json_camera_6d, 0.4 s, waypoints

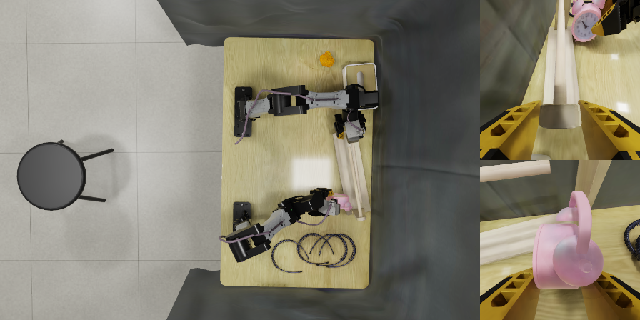R 352 159 1967, 79 -5 61, -3 99 13, 47. L 418 -94 1916, 16 71 69, -98 17 4, 50. Camera 2028, -2 3 -100
{"right": {"position": [0.352, 0.159, 1.967], "rotation": [0.609, 0.124, -0.783, -0.033, 0.991, 0.132], "gripper": 0.047}, "left": {"position": [0.418, -0.094, 1.916], "rotation": [0.088, 0.683, -0.725, -0.984, 0.174, 0.044], "gripper": 0.050}}

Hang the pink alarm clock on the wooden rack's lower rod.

{"right": {"position": [0.362, 0.154, 1.951], "rotation": [0.575, 0.141, -0.806, -0.020, 0.987, 0.158], "gripper": 0.030}, "left": {"position": [0.409, -0.094, 1.911], "rotation": [0.114, 0.677, -0.727, -0.981, 0.193, 0.026], "gripper": 0.050}}
